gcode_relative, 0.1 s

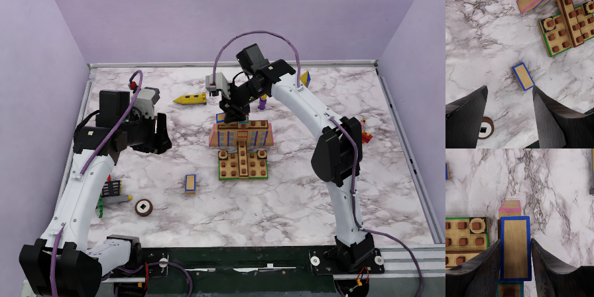R 406 32 149, 1 71 -71, 100 1 3, 31. L 279 210 209, 57 -44 -70, -37 -89 26, 49. Camera -166 52 944, 50 -1 -87, -1 -100 0

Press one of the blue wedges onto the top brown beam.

T1 G91 G1 X0.0 Y0.0 Z0.0 A0.0 B0.0 C0.0 S0.0
T2 G91 G1 X0.0 Y0.0 Z0.0 A0.0 B0.0 C0.0 S49.6
